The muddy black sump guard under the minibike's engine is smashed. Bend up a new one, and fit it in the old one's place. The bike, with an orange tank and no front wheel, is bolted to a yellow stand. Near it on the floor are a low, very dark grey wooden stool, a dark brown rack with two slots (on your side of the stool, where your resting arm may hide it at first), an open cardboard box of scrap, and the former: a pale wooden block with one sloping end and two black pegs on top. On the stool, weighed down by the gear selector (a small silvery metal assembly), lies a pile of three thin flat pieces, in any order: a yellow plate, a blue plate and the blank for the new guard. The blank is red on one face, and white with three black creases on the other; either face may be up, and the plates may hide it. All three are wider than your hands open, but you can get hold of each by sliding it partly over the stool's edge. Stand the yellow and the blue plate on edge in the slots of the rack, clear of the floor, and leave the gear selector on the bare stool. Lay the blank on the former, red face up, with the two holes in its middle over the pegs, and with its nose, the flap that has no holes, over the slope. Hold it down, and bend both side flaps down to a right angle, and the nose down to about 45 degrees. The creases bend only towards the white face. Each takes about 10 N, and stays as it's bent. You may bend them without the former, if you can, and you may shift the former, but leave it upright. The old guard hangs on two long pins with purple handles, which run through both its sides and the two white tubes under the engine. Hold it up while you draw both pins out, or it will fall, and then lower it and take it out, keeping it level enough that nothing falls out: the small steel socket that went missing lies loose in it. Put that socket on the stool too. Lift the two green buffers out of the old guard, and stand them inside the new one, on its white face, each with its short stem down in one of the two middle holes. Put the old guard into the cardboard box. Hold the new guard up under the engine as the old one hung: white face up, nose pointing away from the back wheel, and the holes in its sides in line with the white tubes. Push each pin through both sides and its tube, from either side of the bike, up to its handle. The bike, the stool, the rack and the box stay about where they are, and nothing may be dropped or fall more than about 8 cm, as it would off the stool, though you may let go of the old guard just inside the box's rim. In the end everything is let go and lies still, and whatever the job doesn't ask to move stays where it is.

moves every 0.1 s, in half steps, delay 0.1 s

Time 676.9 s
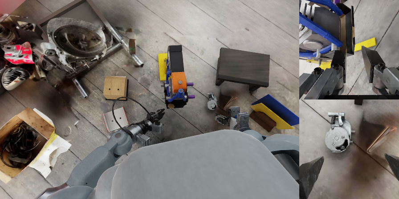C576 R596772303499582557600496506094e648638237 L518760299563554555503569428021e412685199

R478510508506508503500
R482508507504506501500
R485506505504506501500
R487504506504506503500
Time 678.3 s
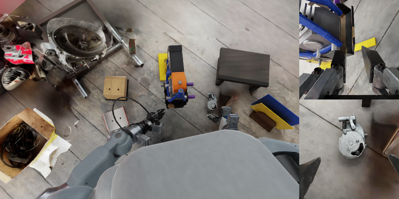C576 R589776305502580560600499498096e643650232 L518760299563554555503569428021e412685199

R504550544
R506544540
R506542534
R504536529
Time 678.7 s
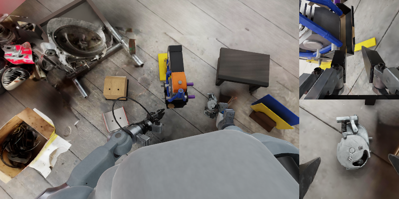C576 R589785312502580560600499498096e639658232 L518760299563554555503569428021e412685199

R504530523
R503520517
R502516513
R500514512
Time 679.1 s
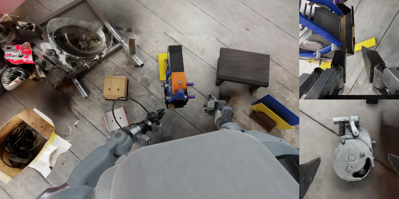C576 R590790317502580561600499498096e636663232 L518760299563554555503569428021e412685199

R500514510
R500512510
R500512508
R500512510
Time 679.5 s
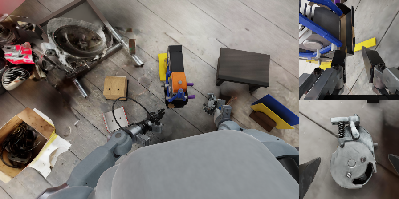C576 R590793319503580561600499498096e634666233 L518760299563554555503569428021e412685199

R500512508
R501506506e493508493
Re496504491
hold
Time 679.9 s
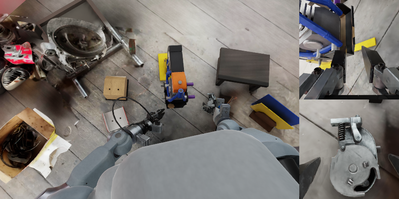C576 R590794320502579561600499498096e633668233 L518760299563554555503569428021e412685199

R501502496
R501502496
hold
hold
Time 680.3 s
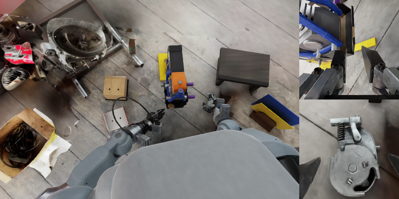C576 R590794320502579561600499498096e633668232 L518760299563554555503569428021e412685199

hold
hold
R500500500500500500460
R500500500500500500460
R500500500500500500460
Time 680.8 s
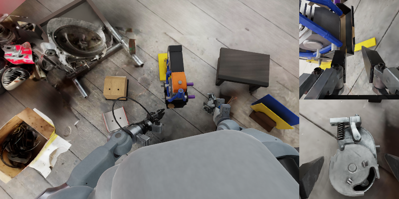C576 R590794320502580561600499498077e633668232 L518760299563554555503569428021e412685199

R500500500500500500460
R500500500500500500460
R500500500500500500460
R500500500500500500460
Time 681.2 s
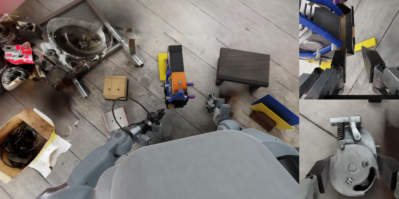C576 R590794320502580561600499498060e633667232 L518760299563554555503569428021e412685199

R502464500
R502428500
R510400510
R515392515
